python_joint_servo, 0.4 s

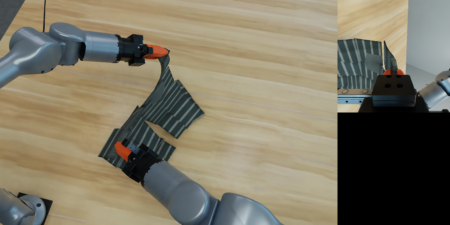R joints 79 105 -89 19 -17 -90, 180 131 300, 43 72 -54, 11 56 82, 12. L joints -20 103 -88 22 -33 -43, 443 96 298, 42 -75 -51, 12 61 -79, 12. Camera 28 -7 918, 38 8 -92, 20 -98 0
right.servo_j([1.379, 1.830, -1.553, 0.328, -0.298, -1.578])
right.gripper.move(0.012)
left.servo_j([-0.356, 1.797, -1.529, 0.381, -0.570, -0.748])
left.gripper.move(0.012)

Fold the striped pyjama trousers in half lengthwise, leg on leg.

right.servo_j([1.296, 1.754, -1.398, -0.005, -0.114, -1.648])
right.gripper.move(0.000)
left.servo_j([-0.097, 1.680, -1.444, 0.264, -0.816, -0.924])
left.gripper.move(0.000)
